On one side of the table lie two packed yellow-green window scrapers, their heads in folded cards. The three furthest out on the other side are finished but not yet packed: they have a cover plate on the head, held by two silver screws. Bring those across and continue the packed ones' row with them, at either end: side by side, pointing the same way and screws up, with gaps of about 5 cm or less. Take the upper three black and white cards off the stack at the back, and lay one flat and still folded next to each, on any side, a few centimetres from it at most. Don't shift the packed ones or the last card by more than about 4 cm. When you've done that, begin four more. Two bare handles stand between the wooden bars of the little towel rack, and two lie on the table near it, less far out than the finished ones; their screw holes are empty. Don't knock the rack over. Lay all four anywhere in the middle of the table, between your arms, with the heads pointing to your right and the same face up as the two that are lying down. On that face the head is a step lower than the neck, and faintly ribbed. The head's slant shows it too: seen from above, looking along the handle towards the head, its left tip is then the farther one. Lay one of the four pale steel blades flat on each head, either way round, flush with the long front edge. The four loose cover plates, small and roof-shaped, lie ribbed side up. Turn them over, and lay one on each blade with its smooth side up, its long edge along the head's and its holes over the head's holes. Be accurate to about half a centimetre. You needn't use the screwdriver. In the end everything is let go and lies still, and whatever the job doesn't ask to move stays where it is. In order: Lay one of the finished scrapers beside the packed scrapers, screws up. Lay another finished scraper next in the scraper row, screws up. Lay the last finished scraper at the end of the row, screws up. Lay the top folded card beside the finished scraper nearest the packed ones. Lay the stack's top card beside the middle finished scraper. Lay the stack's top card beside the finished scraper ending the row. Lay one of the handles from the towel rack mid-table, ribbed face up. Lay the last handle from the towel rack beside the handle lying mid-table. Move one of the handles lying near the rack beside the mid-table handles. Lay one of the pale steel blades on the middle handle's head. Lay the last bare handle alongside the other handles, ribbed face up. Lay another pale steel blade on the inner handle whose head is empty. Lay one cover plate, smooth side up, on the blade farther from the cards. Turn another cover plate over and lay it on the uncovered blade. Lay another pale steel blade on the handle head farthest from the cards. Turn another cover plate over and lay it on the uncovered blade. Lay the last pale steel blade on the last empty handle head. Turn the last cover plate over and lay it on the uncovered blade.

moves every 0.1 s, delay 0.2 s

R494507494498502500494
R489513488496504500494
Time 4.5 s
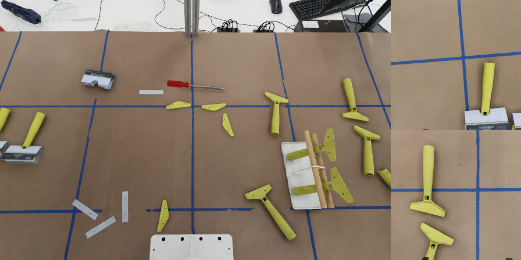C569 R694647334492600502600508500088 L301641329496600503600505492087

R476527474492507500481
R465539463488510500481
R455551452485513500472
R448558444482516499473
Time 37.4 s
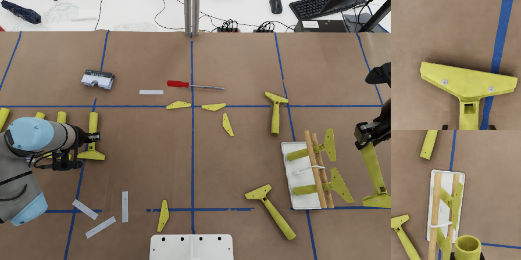C569 R606629294505598481600496507028 L407691318498596528400500492047

R378498517504555503490 L566438491494540503500
R378500517503555504490 L585442488494546502500
R378502517502555504490 L596445486494550502500
R379511517501555505490 L602448485495552501505
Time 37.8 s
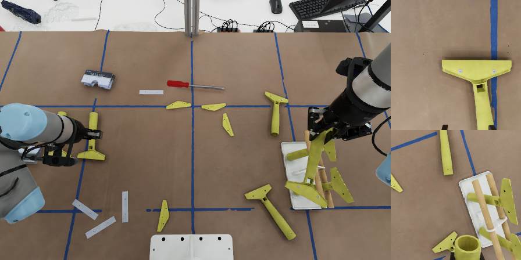C569 R577629298496599486593498462028 L416678316502597524401499513048

R381519516500555506490 L604449484496553500505
R389537515498554507490 L606450483497553499506
R397553514497554508490 L607451483498553498506
R416571511496553508490 L608451483499553497500
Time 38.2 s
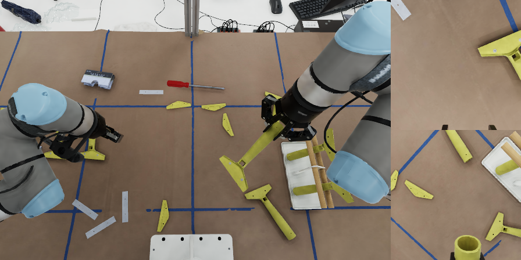C569 R545633302486599492562502421028 L443664313510598516418499558051

R434584509495552508490 L608451483500553496500
R455580505495544508490 L607452483501553495500
R472573503495537507490 L607452482502553494500
R485552501497525505490 L597461484502548494500
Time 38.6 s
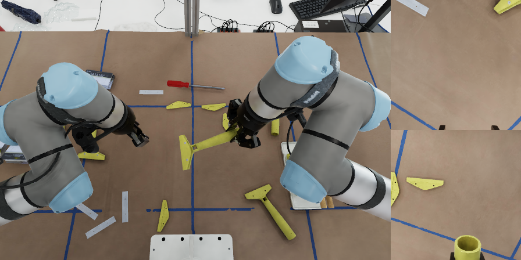C569 R527647305478597496527503404028 L465654310517598510446501584053

R492533500498516503490 L588470485502543494500
R496518499499509502490 L567490489502532495500
R498508499499504501490 L549509492502522496500
R499503499 L530513495501514498500
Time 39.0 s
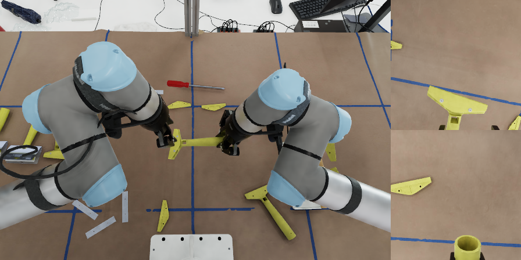C569 R522662306473596500502500400028 L491644306525597502488501599053

L518512497501508499500
L510508498500504499500
L505504499
L503502499
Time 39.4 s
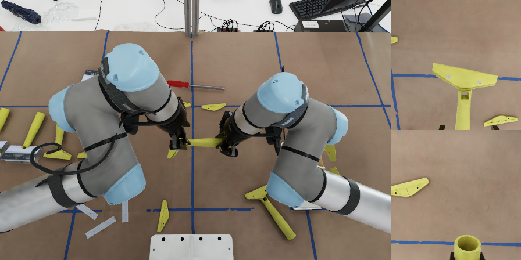C569 R522663305472596500500500400028 L498647305527596500499500600053

L502500499
hold
hold
hold
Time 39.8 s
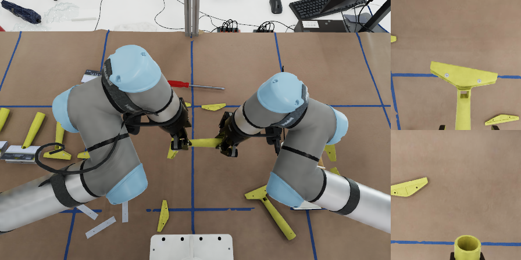C569 R522663305472596499500499400028 L498647305528596500500500600053

L504511499
L507523498
L510534497500501501500
L512543497
L511541498
L510536499
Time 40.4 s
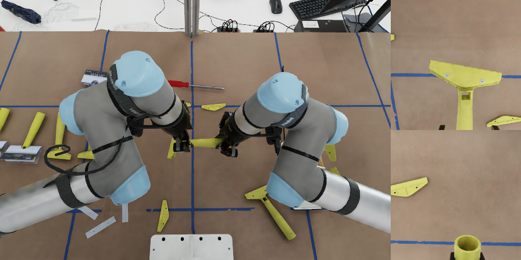C569 R522663305472596499500499400028 L500653305527596499500501600053

L508526499
L506519500
L504512500500500500492
L503507500500500500492
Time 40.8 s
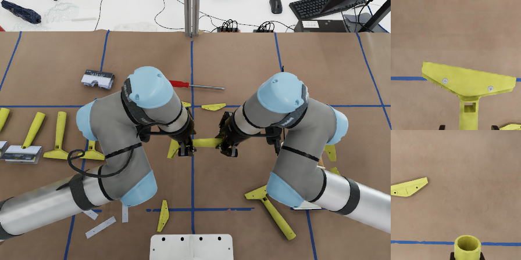C569 R522663305472596499500500400028 L502661304527596499501501600053

L502503500500500500484
L501501500500500500484
L501500500500500500460
L501500500500500500460
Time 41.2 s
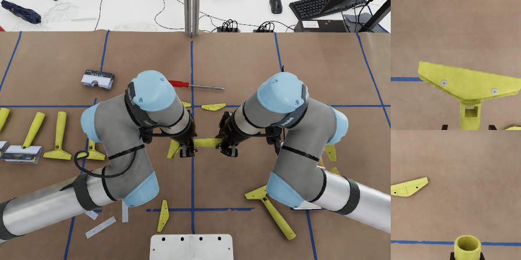C569 R522663305472596500500500400028 L503663304527596499501501600047

L501500500500500500460
L500500500500500500462
L500500500500500500473
L500500500500500499477
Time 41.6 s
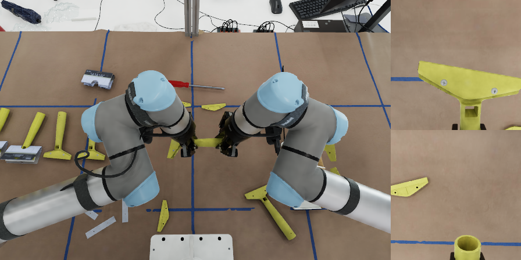C569 R522663305472596499500499400028 L503663305527596499501501600023

L500500500500500499477
R500500501500500500525 L500500500500500499477
R500500501500500500525
R500500500500500500525
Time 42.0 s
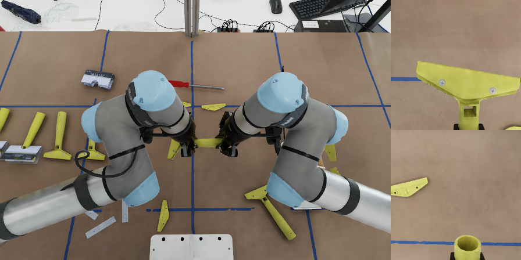C569 R522663305472596499500500400028 L503663305527596499501501600023

R500500500500500500525
R503489500500500500516
R507478500
R520462495503491498500
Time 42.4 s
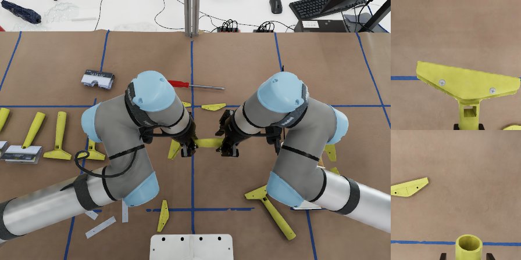C569 R522662305472596500500500400053 L503663304528596499501501600023

R532450490505481497500
R555454476508468495495
R573462465510458493495
R587473454511450492493
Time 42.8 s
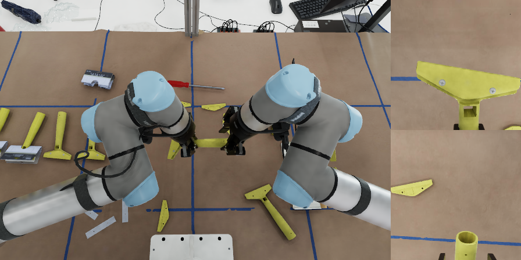C569 R526655305473596500507502400053 L503663304528596499501501600023

R596482448512446491490
R601487445511444491495
R602491442510442490495
R603492441509441490495
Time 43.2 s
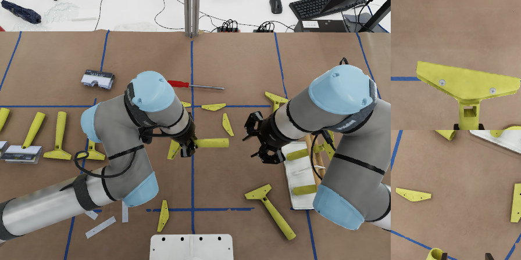C569 R545647296479598500544509411047 L503663304528596499501501600023

R603493441508441490500
R603493441506441490500 L494493501500496501490
R603492441505441491500 L488487501499492502490
R600492442504442491500 L467494505498478504490
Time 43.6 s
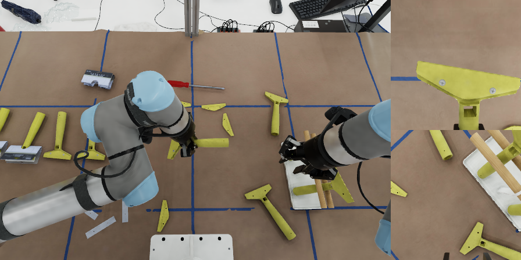C569 R570646282488599500581510442042 L503663304528596499501501600023

R598492443503443491500 L447503509497465506490
R583493452502451492500 L424515514497449507490
R569493460501459494500 L407524518497437508490
R546495473500472496500 L396529520499429506490
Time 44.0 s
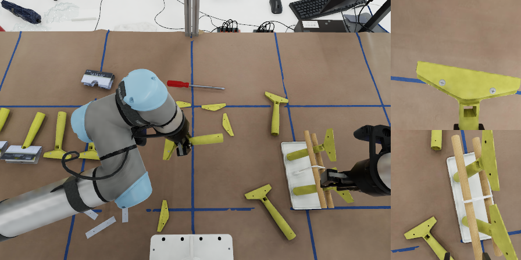C569 R595644269495600500599505487041 L497662305525597502485502599023

R528496483500483497500 L390531521500424505490
R515498490500491499500 L387532521503422503490
R507499494500495499500 L386533521505421501490
R503499496 L394540520507424499490
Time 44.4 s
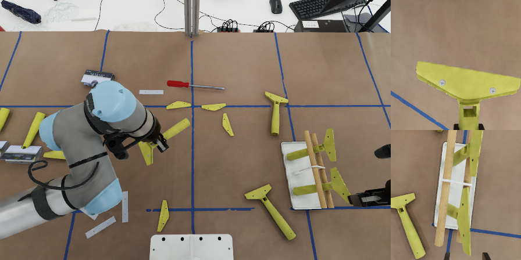C569 R608643262500600500599500514041 L473668310515598512434501576023

R501500498 L403546518509427497490
L429551513508443497490
L453555507506458497490
L473550503504474498490
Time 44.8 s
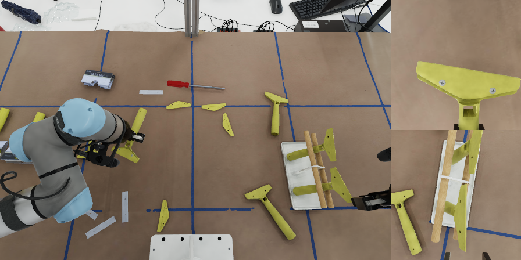C569 R609643261500600501599500517041 L445678316502597524401499514023

L486542501502486499490
L493532500501493500490
L497524499500497500490
L499516499
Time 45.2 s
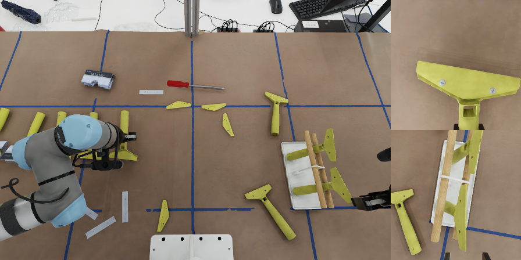C569 R609643261500600500598500517041 L438689317498596527400500493023

L500510498
L501506498
L501504498
L501503499
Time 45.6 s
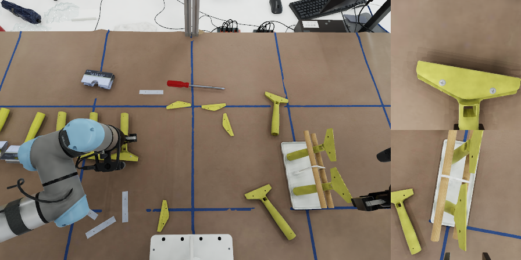C569 R609643261500600500598500518041 L438693317498596527400500492023

L501502499
L501502499
L501502499
L501501499
L501501499
L501501498
L500501498
L500501498
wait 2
L500501499500500500525
L500501499500500500525
L501501499500500500525
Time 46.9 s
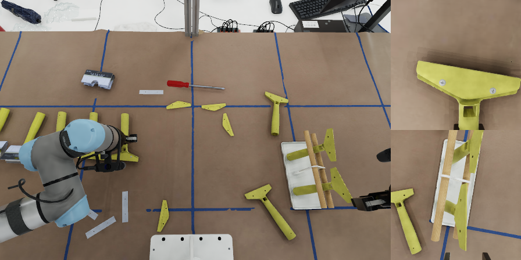C569 R609643260500600500598500518041 L438693316498596527400500492023

L501501499500500500525
L500490500500500500521
L500479500500500500506
L498465507498509503505
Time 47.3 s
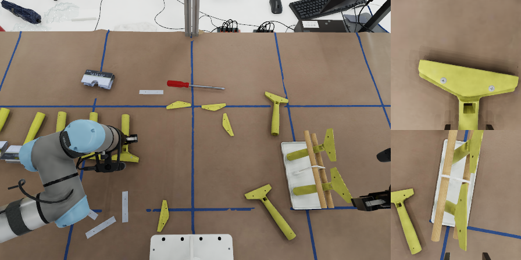C569 R609643260500600500598500517041 L438693316498596527400500492048

L495454514496518505505
L488458537493534509514
L482465558490548511514
L477477578488559512520
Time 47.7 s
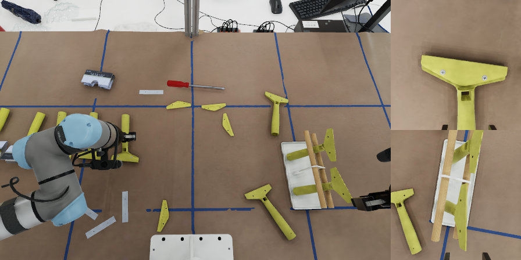C569 R609643261500600500598500517041 L437687317498597526400498498049

L472487591486566512518
L469492599485571510522
L468495604485574509519
L466496608484576507513
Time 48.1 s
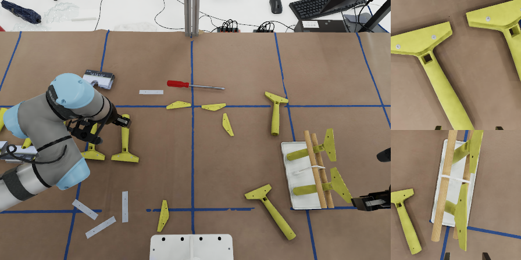C569 R609643261500600500598500517041 L433681333498598518410490542065

L465496612484579505511
L465496613484580503500
L465496613484580501500
L468495601485572499500
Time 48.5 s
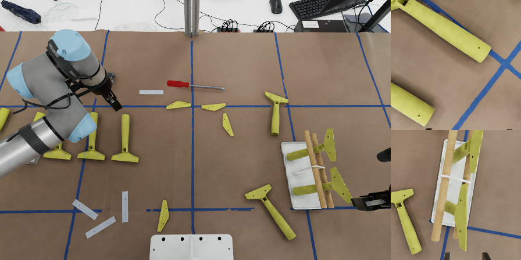C569 R609643261500600500598500517041 L426681355498600507445493583081

L472495590487564498500
L478494568490548497500
L485494547493533498500
L491495527496519498500
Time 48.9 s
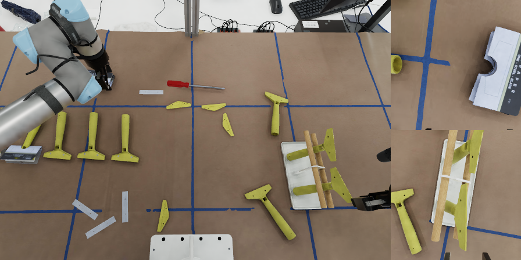C569 R609643261500600500598500517041 L419681378498600495501505600081

L495496514498509499500
L498497508499504499500
L499497504
L500498503
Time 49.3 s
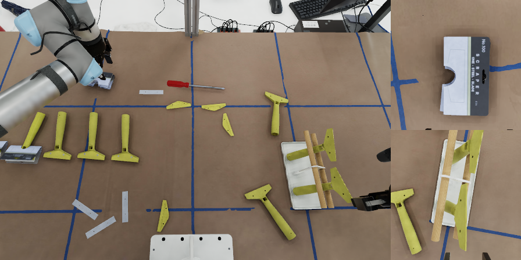C569 R609643261500600500598500517041 L416680384498600492516508598081

L500498502
L500498502
L500498502
L500498502
L500498502
L500498502
L500498502
hold
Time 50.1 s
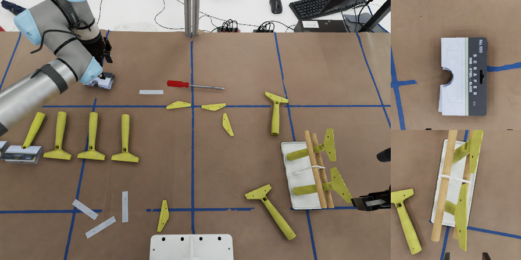C569 R609643261500600500598500517041 L416680385499600492517508598081

hold
hold
hold
hold
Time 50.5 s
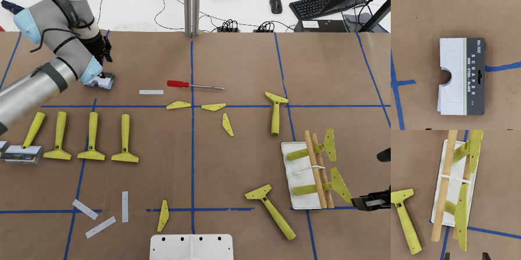C569 R609643261500600500598500517041 L416679385499600492517508598081

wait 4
L490508498501500501500
L480514497
L473525497501499502500
L471534496502499503500
L477535496501499503500
L484534496
L491527496
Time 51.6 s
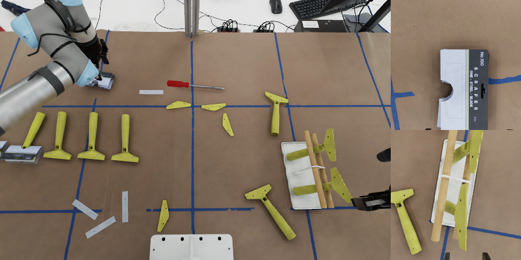C569 R609643261500600500598500517041 L410685385497600493516507598081

L495522497
L498515498
L499509498
L501505499500500500494
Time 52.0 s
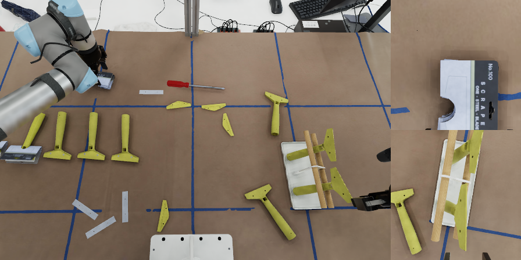C569 R609643261500600500598500517041 L408691384496600494516507599081

L502503499500500500494
L502502499500500500491
L502502499
L502501499500500499472
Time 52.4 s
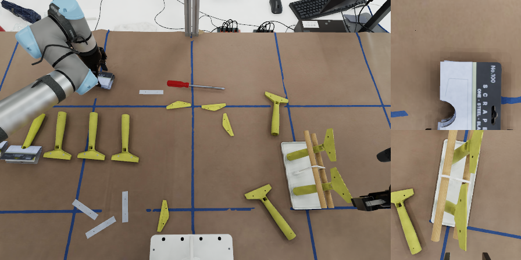C569 R609643261500600500598500517041 L407692384496600494515507599079

L502501499500500499474
L502501499500500500476
L501501499500500500477
L500501499500500500487
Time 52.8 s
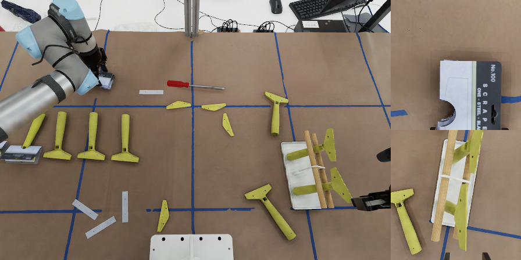C569 R609643261500600500598500517041 L408692384496600494515507599068

L500501499500500500487
L500501499500500500487
L500502499
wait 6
L500489500
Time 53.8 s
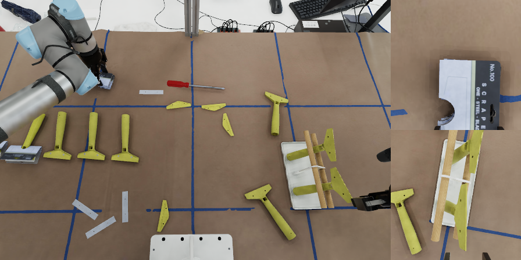C569 R609643261500600500598500517041 L408692384496600494515507599063

L500476500
L494460494500498500490
L487446490501496499490
L465451473502492499490
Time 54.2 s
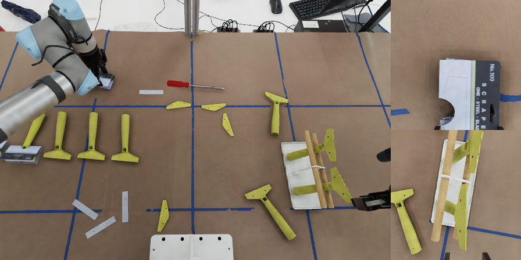C569 R609643261500600500598500517041 L408690383496600494515507599063

L447461457502489499490
L432476443503486498490
L422489434503484498490
L429509439503484498490
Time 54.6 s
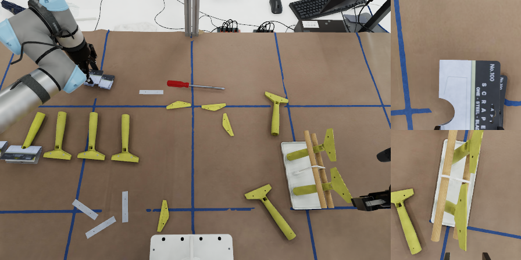C569 R609643261500600500598500517041 L399680376497600495509506599063

L438526447502485498490
L457538464502489498490
L473547477501492499490
L487543487501495499490
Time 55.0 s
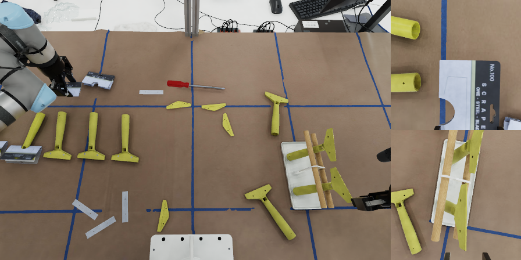C569 R609643261500600500598500517041 L384682363499600496497504600063

L493538494
L497528497
L499520499
L500512500
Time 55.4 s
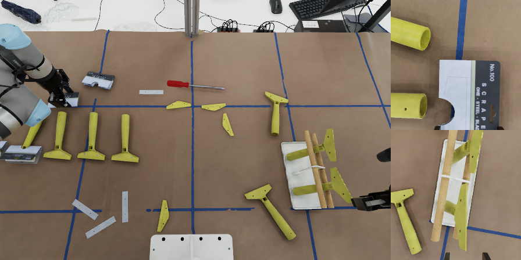C569 R609643261500600500598500517041 L379692359500600497492503600063

L502506501
L502502501
L502500502
L502499501
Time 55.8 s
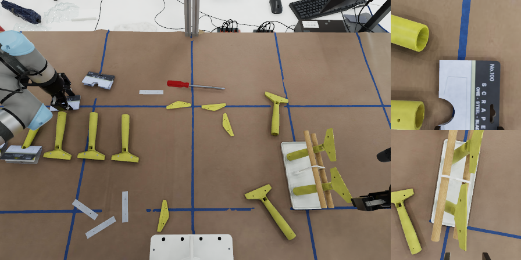C569 R609643261500600500598500517041 L379696358500600497491503600063

L502499501
L501499501
L501499501
L501499501
L501499501
L501498501
L501498501
L501498501
L501499501500500500514
L500499500500500500513
L500499500500500500513
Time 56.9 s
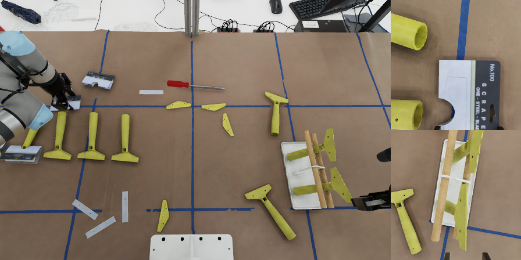C569 R609643261500600500598500517041 L379697358500600497491503600063

L500499500500500500513
L500488500500500500510
L500477500
L505459504499503500500
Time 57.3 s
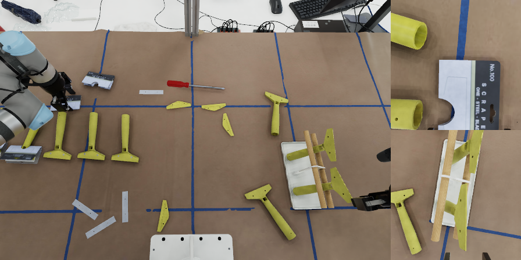C569 R609643261500600500598500517041 L379697359500600497491503600076

L508444508499505500500
L527444521498508500500
L544448533498511500500
L564462546498513500505
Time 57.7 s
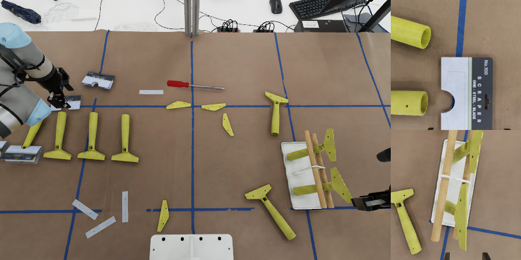C569 R609643261500600500598500517041 L381687360500600496494504600076

L577475554498514500505
L581490558498514500505
L583501558497514500505
L573509549497513500500
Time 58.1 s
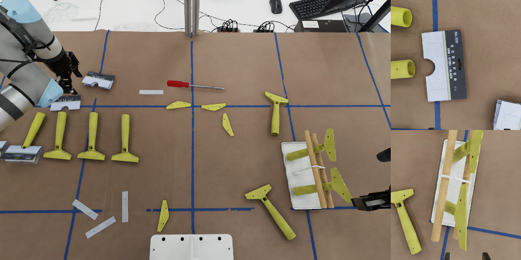C569 R609643261500600500598500517041 L396678371500600495505505600080

L561512541498511500500
L542510528499508500500
L526507517499505500500
L514504509
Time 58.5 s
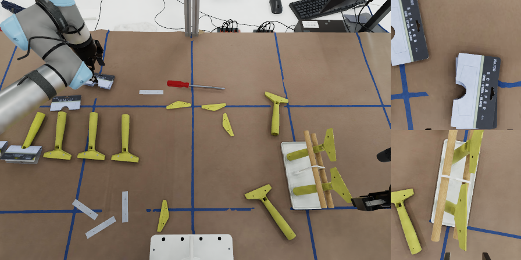C569 R609643261500600500598500517041 L413681383499600493515507599082

L507502504
L503501502
L502500500
hold
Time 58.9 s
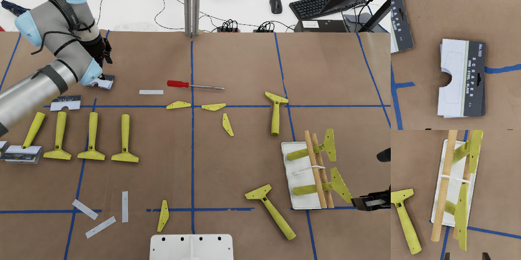C569 R609643261500600500598500517041 L416681385499600492517508598082

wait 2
L491508499498502501500
L482515497495503503500
L475527496492505504500
L471535494490506505500
L477535494491505504500
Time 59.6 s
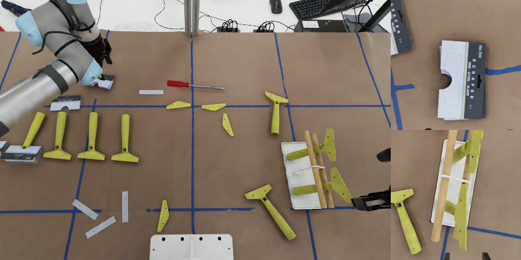C569 R609643261500600500598500517041 L414684385497599490519510598082

L484533494494504503500
L490526495496502501500
L495520496
L497513498
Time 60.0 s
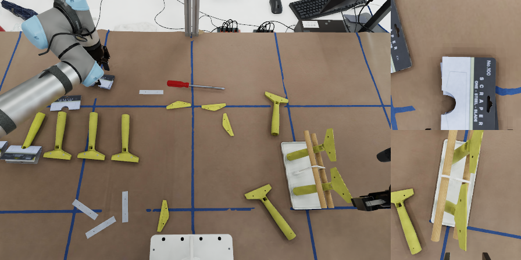C569 R609643261500600500598500517041 L409691383494598484522517596082

L498508499
L499504500500500500494
L500502500500500500494
L500501500500500500491
